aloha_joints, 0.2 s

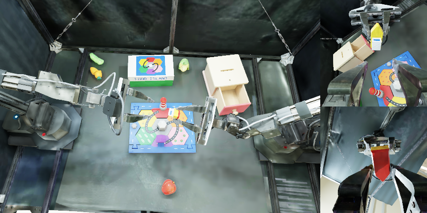R joints 11 -9 53 27 -53 134, -18 -29 275, 15 98 9, -87 17 -46, 27. L joints -2 -27 44 25 4 3, -4 62 278, 0 -94 -35, -86 18 -47, 40. Camera -271 19 890, 41 1 -91, 5 -100 1
[-0.030, -0.475, 0.762, 0.443, 0.063, 0.061, 0.67, 0.194, -0.155, 0.919, 0.464, -0.925, 2.332, 0.45]

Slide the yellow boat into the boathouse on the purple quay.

[-0.012, -0.385, 0.708, 0.459, 0.013, 0.057, 0.69, 0.194, -0.155, 0.919, 0.464, -0.925, 2.332, 0.00]
